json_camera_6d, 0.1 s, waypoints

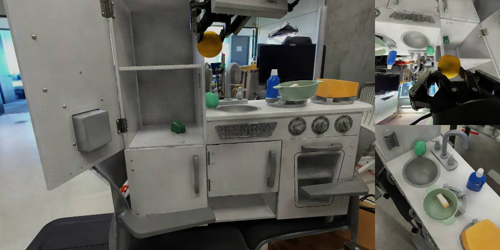R 56 -213 527, -19 42 89, -97 5 -23, 52. Camera 215, -5 -97 -24
{"arm": {"position": [0.056, -0.213, 0.527], "rotation": [0.141, 0.905, -0.402, -0.971, 0.048, -0.233], "gripper": 0.052}}

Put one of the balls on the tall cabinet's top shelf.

{"arm": {"position": [-0.015, -0.217, 0.538], "rotation": [0.168, 0.933, -0.319, -0.953, 0.071, -0.294], "gripper": 0.012}}
